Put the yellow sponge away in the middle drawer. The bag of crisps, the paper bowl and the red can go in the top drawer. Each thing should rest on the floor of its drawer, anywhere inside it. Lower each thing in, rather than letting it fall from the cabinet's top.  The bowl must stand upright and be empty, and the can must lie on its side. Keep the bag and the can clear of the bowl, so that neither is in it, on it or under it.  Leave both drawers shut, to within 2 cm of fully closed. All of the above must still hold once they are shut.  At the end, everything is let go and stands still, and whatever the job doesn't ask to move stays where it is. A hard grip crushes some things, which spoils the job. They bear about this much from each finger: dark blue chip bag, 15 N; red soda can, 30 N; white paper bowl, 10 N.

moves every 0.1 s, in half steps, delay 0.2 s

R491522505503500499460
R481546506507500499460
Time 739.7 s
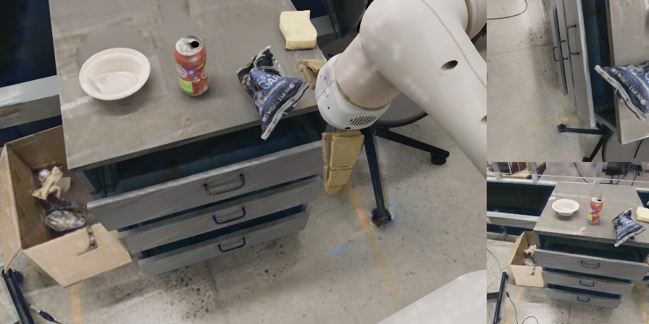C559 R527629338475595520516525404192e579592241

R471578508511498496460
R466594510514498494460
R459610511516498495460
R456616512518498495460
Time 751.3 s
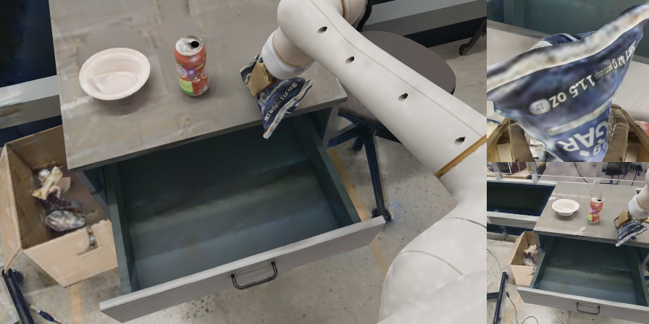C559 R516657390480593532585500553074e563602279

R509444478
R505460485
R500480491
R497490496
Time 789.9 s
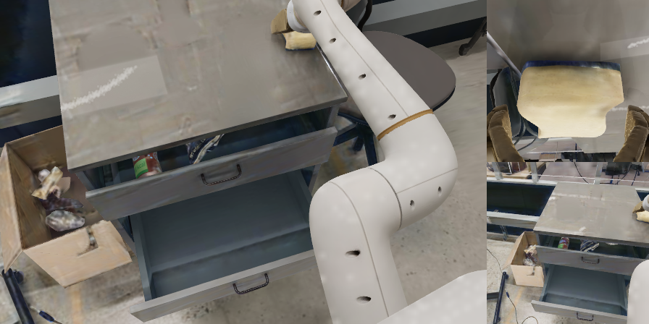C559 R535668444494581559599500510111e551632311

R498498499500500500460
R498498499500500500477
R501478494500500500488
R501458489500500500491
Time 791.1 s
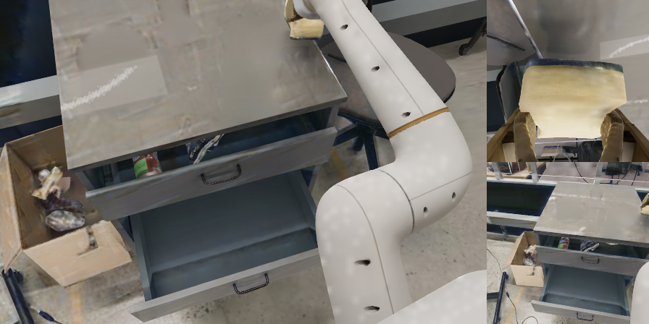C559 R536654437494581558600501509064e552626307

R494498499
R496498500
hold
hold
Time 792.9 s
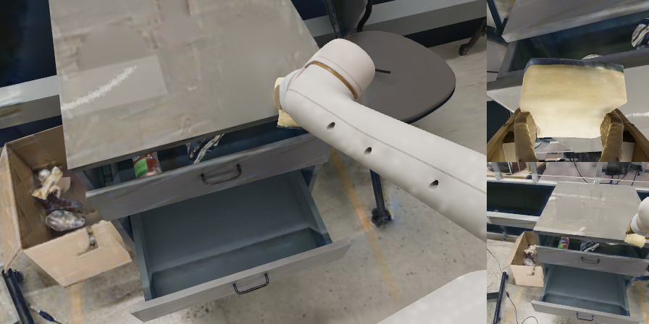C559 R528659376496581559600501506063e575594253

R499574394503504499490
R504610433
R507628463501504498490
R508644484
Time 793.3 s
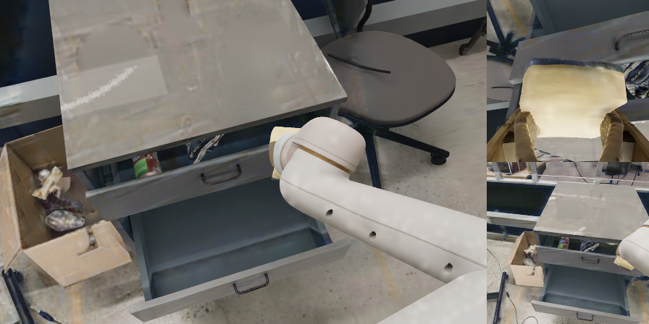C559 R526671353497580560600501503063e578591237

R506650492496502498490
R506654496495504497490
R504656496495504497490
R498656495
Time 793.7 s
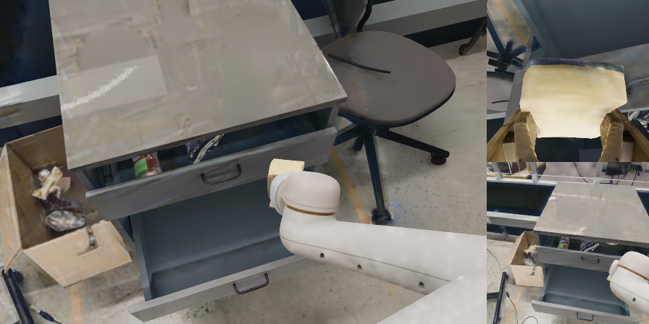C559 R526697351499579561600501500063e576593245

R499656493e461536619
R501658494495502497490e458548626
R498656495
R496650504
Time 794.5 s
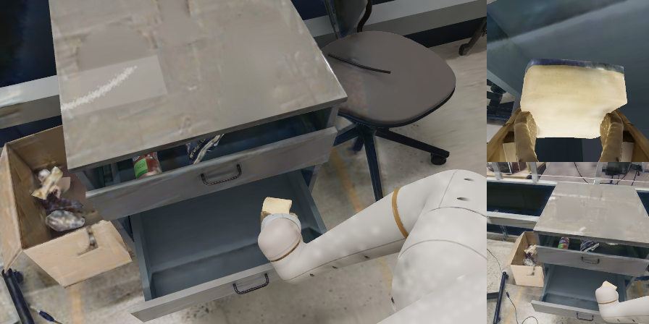C559 R525752355501580561600501497063e564614289

R489618539
R493606537
R493598532
R498574521
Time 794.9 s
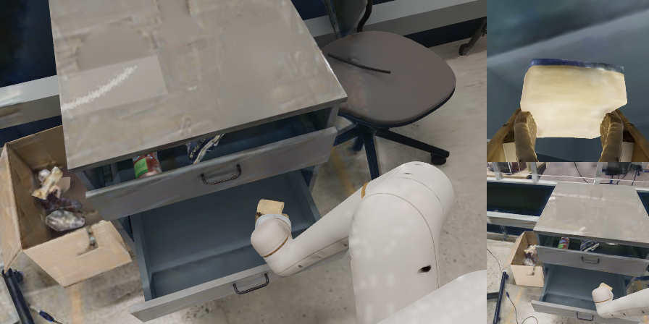C559 R522773364501580560600501497063e559632307

R499556511
R502530505
R502514501
R504504500
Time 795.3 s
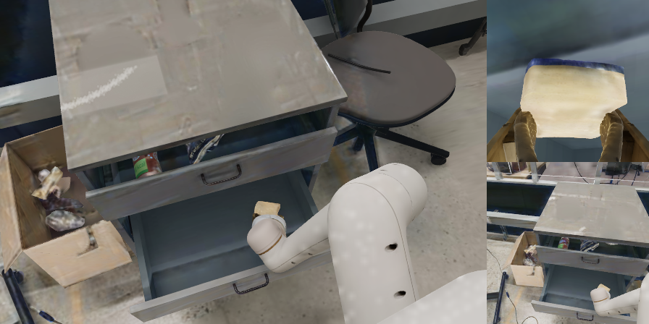C559 R520786368502581559600501496063e555643314

R504502500
R504502500
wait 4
R500498500500500500533
R501498498500500500533
R500476482500500500523
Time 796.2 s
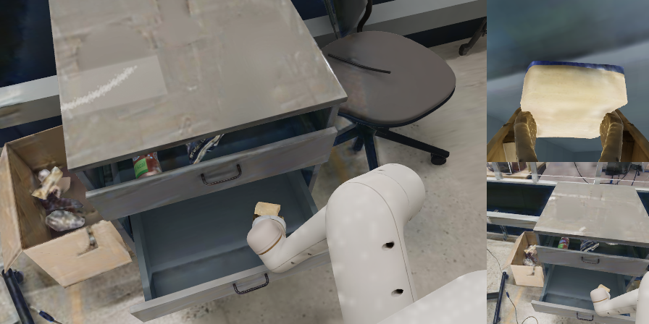C559 R521787368502581559600500496067e555643315

R500456469500500500505
R511428452500494500500
R525414436498488499500
R544404428496482500500
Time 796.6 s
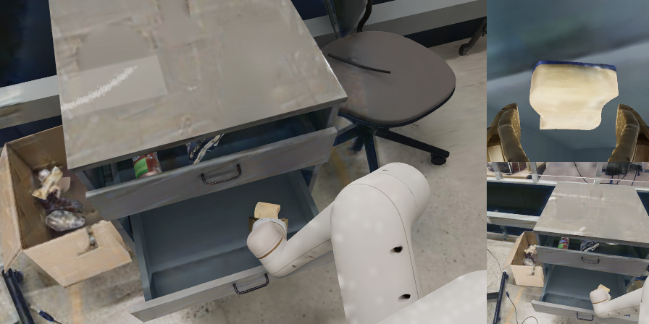C559 R521782363502581558600500497094e557638311

R554402426494480499500
R566404425494480499500
R564406425494478499500
R573432420495478497500
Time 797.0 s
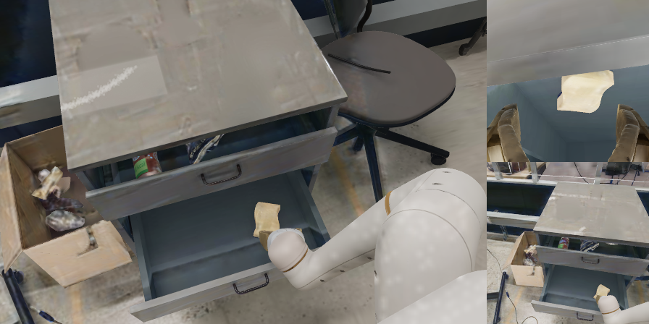C559 R529766347494585553599500511095e566620294

R577456416496478498500
R567502428496484498500
R555532447496490498500
R530568466496496500500
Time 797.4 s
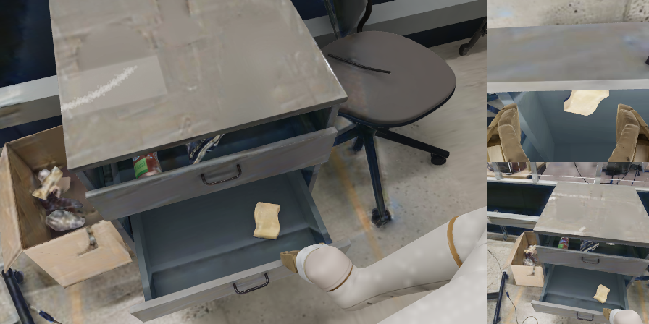C559 R542756330487587547596500527095e576608276

R516588481
R503580490
R501564489e525560544
R501532494e518534518
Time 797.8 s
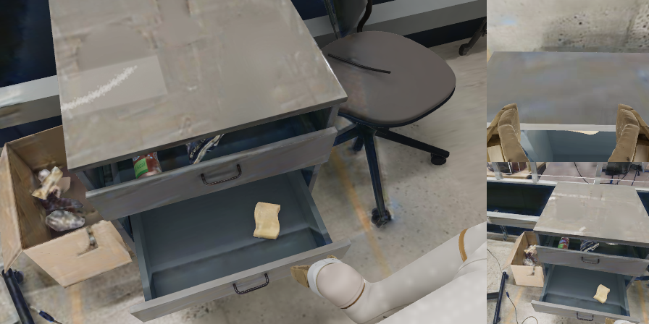C559 R548767326486588546595499530095e583615279

R503514495
hold
hold
hold
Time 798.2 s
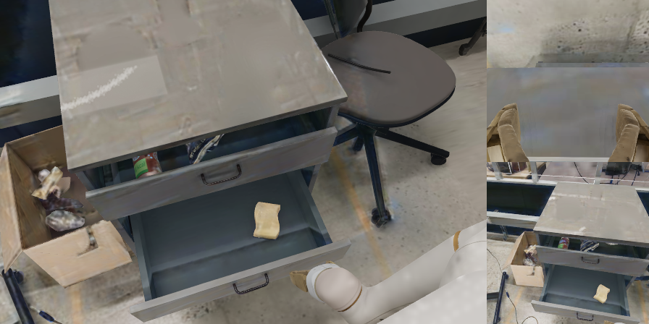C559 R548773325486588545595500530095e585622284

hold
R493498514
R488498530500498500500
R482498545
R481500553
R471496577
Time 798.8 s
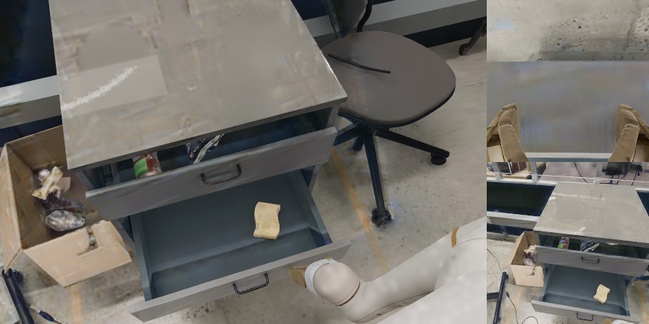C559 R547773328485588545595500530095e584622286

R464496596
R460496607
R458496611
R458496611
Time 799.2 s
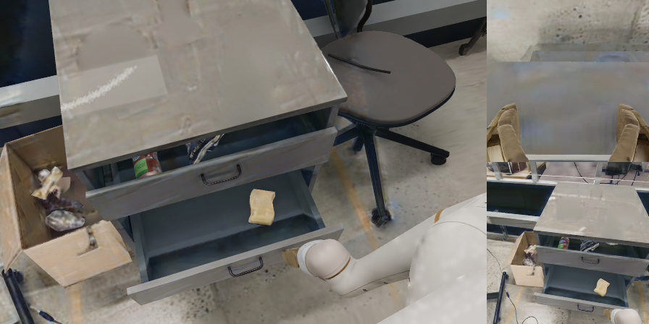C559 R542774342485589544595501531095e577623292

R457496610
R459496600
R463496593e442514536
R470498570e454512526
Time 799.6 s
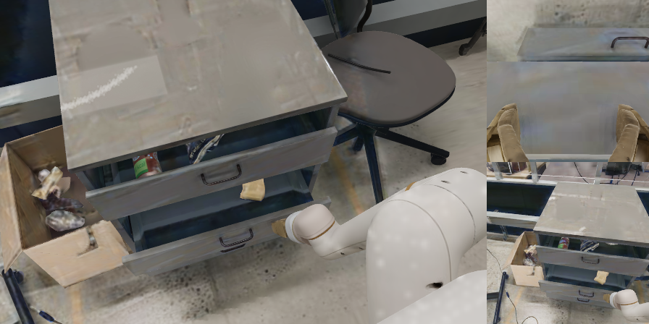C559 R536774363485588544595501530095e565624300

R475498555
R481500533
R487500522
R490498511
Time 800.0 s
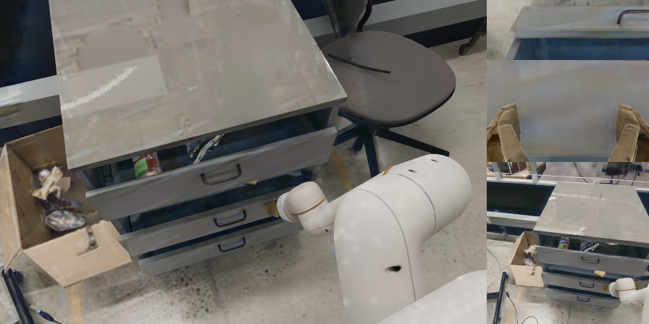C559 R532773375486588545595500530095e557626305

R493498505
R494498504
R494498504
R494498504
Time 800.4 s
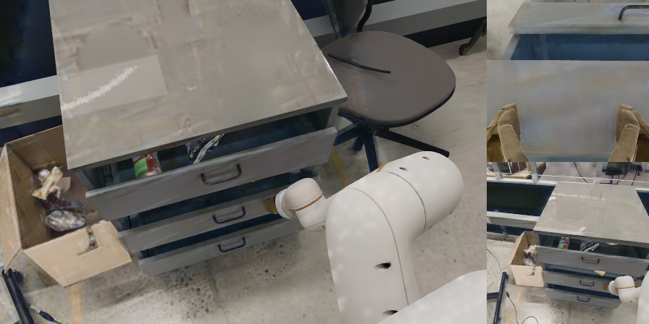C559 R531773377486588545595500530095e554627306

R494498504
R496498503
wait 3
R506492483
R511484465
R525476441
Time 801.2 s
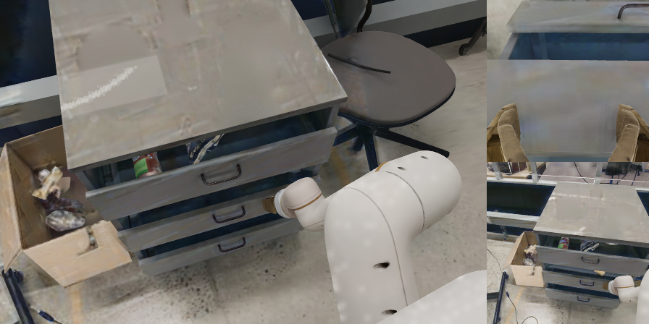C559 R530773377485588545595500531095e555626306

R533470429
R535468430
R532470435
R524478452
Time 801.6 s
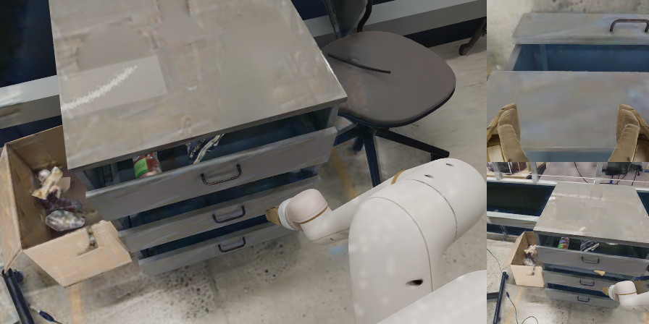C559 R533768366485588545595500531095e561621300

R519484467
R511492483
R509498491
R507502495
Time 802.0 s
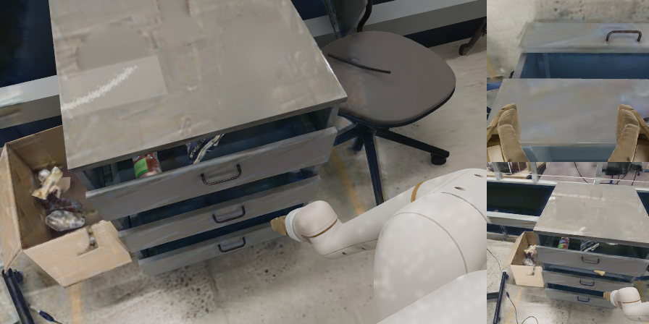C559 R536764358485588545595500531095e566617293

R507502495
R507502495
R507502495
R506502496
hold
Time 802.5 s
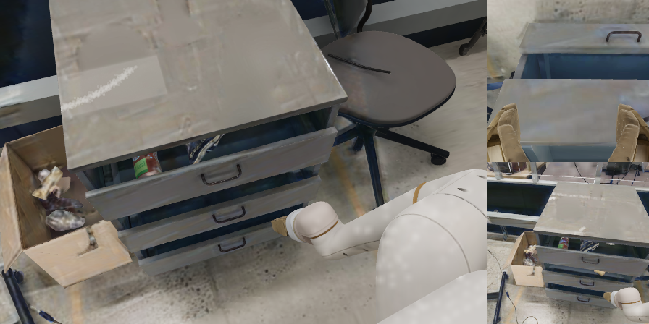C559 R536764358485588545595500531095e567616293

hold
hold
hold
hold
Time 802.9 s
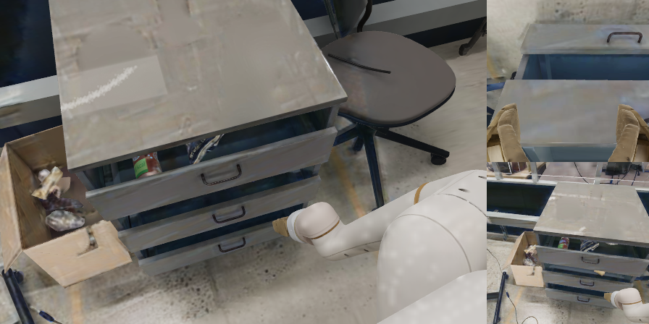C559 R537764358485588545595500531095e567616293

hold
hold
hold
hold
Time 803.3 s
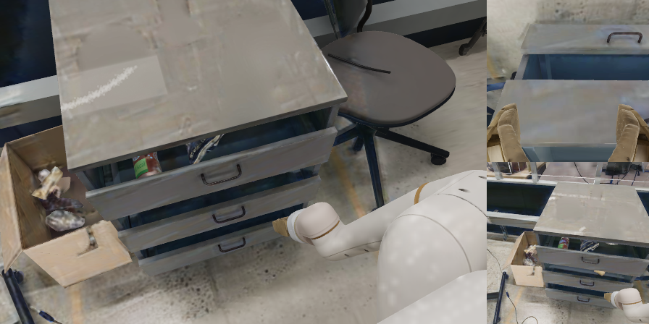C559 R537764357485588545595500531095e567616293

hold
hold
hold
hold
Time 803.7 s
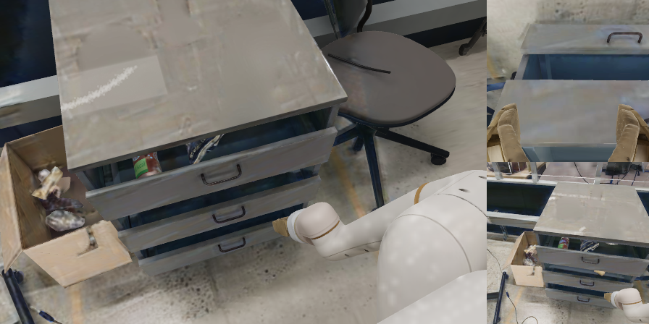C559 R537764357485588545595500531095e567616293

hold
hold
hold
hold
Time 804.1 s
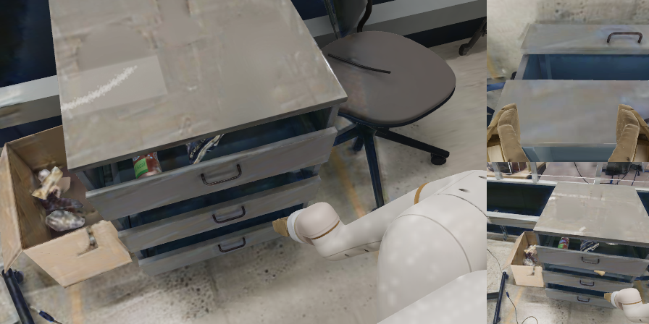C559 R537764357485588545595500531095e567616293

done
